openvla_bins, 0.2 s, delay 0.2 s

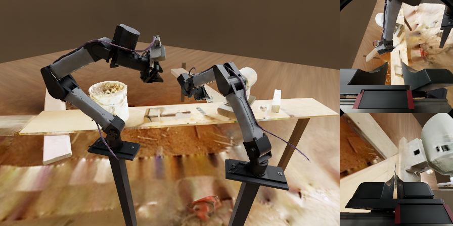R 235 -98 1109, 70 -6 71, 67 -26 -69, 5. L -35 -156 734, 86 14 50, 5 93 -36, 43. Camera 586, 0 -85 -53

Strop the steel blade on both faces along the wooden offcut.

132 146 138 125 131 128 3 128 128 128 128 128 128 128
